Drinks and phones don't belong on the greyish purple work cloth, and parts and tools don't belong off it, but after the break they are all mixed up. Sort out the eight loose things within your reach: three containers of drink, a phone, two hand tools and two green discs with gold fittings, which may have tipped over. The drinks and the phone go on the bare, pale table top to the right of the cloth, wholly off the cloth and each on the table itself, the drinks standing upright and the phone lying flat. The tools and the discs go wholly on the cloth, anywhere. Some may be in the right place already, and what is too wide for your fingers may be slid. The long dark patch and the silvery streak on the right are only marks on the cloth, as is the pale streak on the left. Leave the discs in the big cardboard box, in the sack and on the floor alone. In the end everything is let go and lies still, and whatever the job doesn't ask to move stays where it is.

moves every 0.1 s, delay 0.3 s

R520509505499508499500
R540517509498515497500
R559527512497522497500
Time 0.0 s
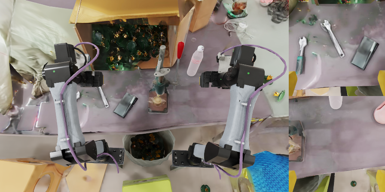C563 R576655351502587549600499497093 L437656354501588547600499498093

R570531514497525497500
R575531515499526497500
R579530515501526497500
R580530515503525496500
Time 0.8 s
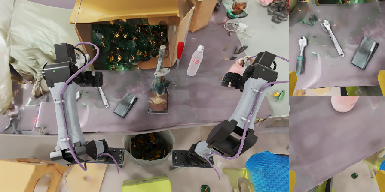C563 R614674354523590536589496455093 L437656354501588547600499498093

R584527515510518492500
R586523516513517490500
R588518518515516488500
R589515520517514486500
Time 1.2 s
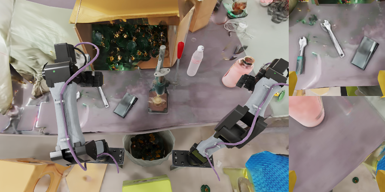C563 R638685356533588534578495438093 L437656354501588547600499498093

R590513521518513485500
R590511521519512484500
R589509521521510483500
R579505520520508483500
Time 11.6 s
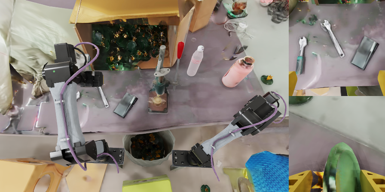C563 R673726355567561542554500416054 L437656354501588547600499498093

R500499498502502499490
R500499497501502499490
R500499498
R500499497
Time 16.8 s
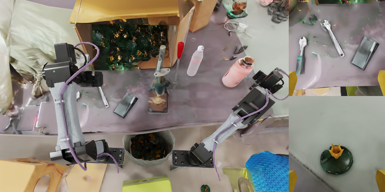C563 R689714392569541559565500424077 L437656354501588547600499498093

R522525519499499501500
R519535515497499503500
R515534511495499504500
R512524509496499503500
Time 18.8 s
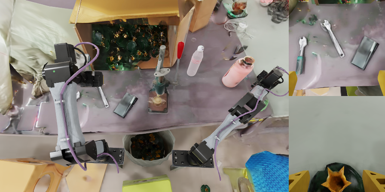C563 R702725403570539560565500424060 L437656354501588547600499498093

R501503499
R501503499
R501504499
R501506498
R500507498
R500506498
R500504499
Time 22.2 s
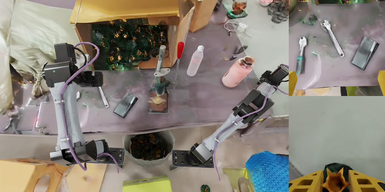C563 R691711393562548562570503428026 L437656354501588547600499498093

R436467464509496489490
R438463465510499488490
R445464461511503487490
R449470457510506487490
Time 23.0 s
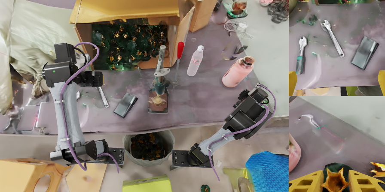C563 R649716362559549564573502432026 L437656354501588547600499498093

R505493498509505490490
R506499501507504493490
R503504500505503495490
R501504499504503496490
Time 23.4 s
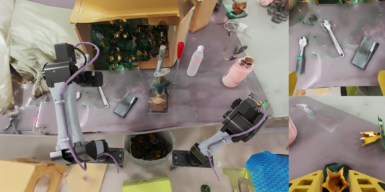C563 R645720355565544562569500427026 L437656354501588547600499498093

R500504498503503497490
R499504498503503497490
R499501498503502498490
R498501497502502498490
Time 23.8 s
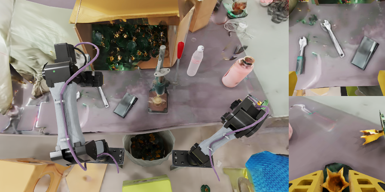C563 R646724355566542562568500427026 L437656354501588547600499498093

R497501497
R497501496
R496501496
R496501496
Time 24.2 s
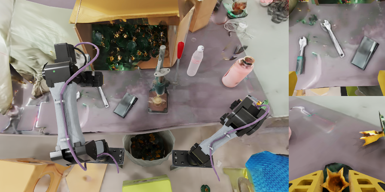C563 R646724356568539563568500427026 L437656354501588547600499498093

R497501496
R497502496
R497502496
R496501496
R496502496
R496502496
R497501496
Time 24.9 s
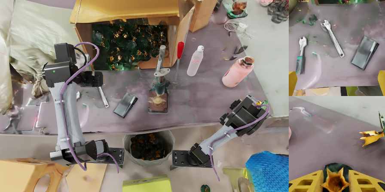C563 R646724356568539563568500427026 L437656354501588547600499498093

R497502496500502501540
R496502496500502501540
R497502496500502501540
R497502496500502501512
R497501496500502501507
R497501496
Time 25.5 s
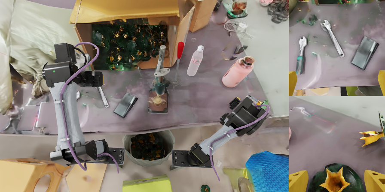C563 R646724356568539563568500427069 L437656354501588547600499498093

R497502496
R497502496
R497502496
R497501496
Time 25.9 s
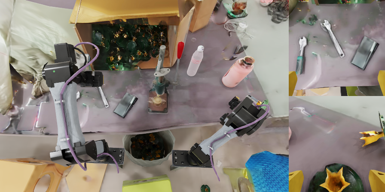C563 R646724356568539563568500426076 L437656354501588547600499498093

R496502496
R492490493499502501500
R488477489498502502500
R485457486
R486437488
R476441507498502495500
R463458525494503493500
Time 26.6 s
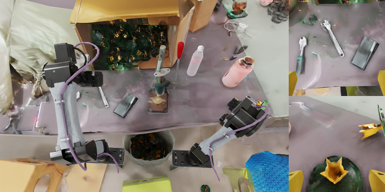C563 R644721353567542561567501426076 L437656354501588547600499498093

R456490544494505494500
R462505550498509494500
R475515546504514495500
R482520542508517495500
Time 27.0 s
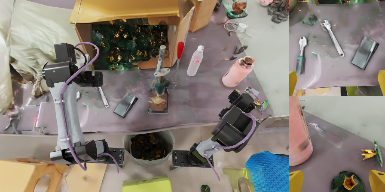C563 R632705362567537564570495429076 L437656354501588547600499498093

R489510535513517495500
R492499532517516495500
R496491527519515495500
R496491524519513496500
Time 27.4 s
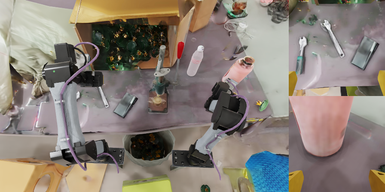C563 R620719378571539558566490426076 L437656354501588547600499498093

R499489514515510497500
R502487506511508498500
R505486500507506498500
R506489499503504499500
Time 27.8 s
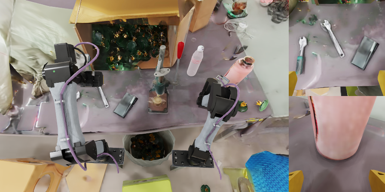C563 R617722386577531556559496420076 L437656354501588547600499498093

R505490500502502499500
R504490500502502499500
R502490501502502499500
R503490501502502499500
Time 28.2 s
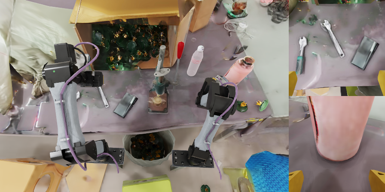C563 R618721386579529554558498418076 L437656354501588547600499498093

R502490501502502499500
R503490501502502499500
R503490501502502499500
R503490501502502499500
R502490501502502499500
R503490501502502499500
R503491501502502499500
R502491501502502499500
R502490501502502499500
R512493506502501499500
R521496511
R529500516502500499500
R530508517500498499500
R523510516498496500500
R518505517498495499500
R517499517499495499500
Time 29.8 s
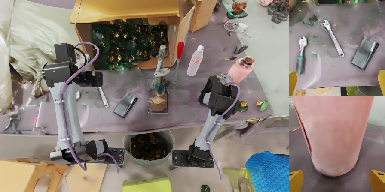C563 R626720389580527553555501416076 L437656354501588547600499498093

R519499514498496499500
R528500511498497499500
R536500509
R546501508
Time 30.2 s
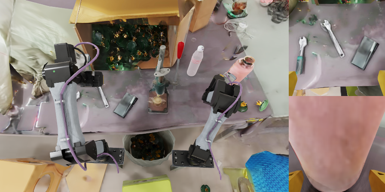C563 R631721393578527557558502419076 L437656354501588547600499498093

R551502508497500499500
R541502505497500499500
R540503505497499499500
R541505506496499499500
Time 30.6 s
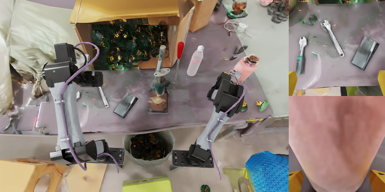C563 R642721397577527558560503420077 L437656354501588547600499498093

R535506505496499499500
R539506505496499499500
R541506505496499500500
R537506504496500500500
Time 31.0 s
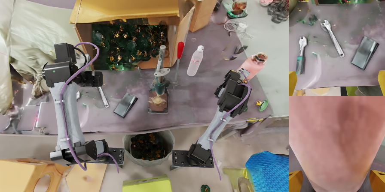C563 R653720400576526559561503421077 L437656354501588547600499498093

R540507503496499500500
R543508503495499500500
R537508502496500500500
R541508501495500500500
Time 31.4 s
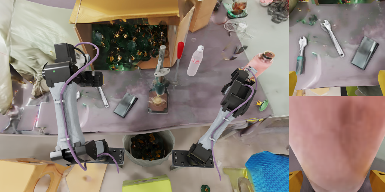C563 R663719403575526561562503422077 L437656354501588547600499498093

R543509501495500500500
R538508501496500500500
R541509500496500500500
R541511499495500501500
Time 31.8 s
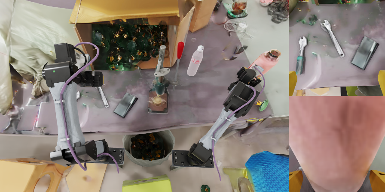C563 R673719406574526562564503423077 L437656354501588547600499498093

R537515499494500501500
R534515498495501501500
R532515496494501502500
R530513496495501501500
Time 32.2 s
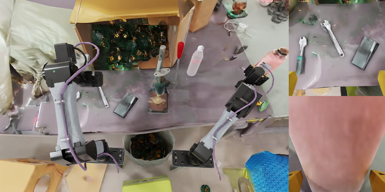C563 R684718410573524564565503424077 L437656354501588547600499498093

R527514494495501501500
R524514493495501501500
R519512492496502501500
R517512492496502501500
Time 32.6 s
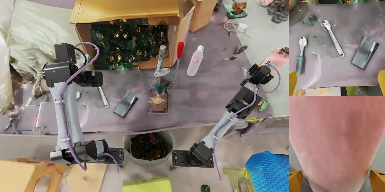C563 R691718411573525564566502425077 L437656354501588547600499498093

R517512491496502501500
R519512492496502501500
R519512492497502500500
R519513491497502500500
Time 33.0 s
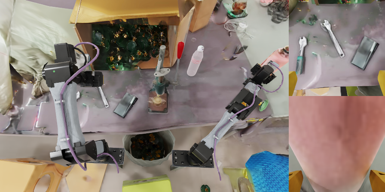C563 R694718412572526564566502425077 L437656354501588547600499498093

R516513490497502500500
R513512489496502501500
R511512489496502501500
R511512489496502501500
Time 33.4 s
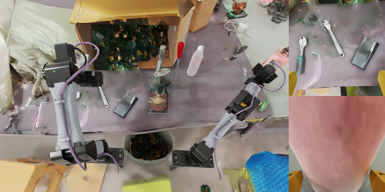C563 R697718413572526565567502425077 L437656354501588547600499498093

R511512489497503500500
R511512489497503500500
R511512489497503500500
R511512489497503500500
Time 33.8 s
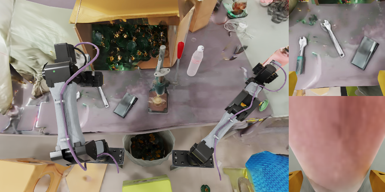C563 R697718413571527565567502426077 L437656354501588547600499498093

R511512489497503500500
R511512489497503500500
R511512489497503500500
R510512489497503500500
R510512489497503500500
R510512489497503500500
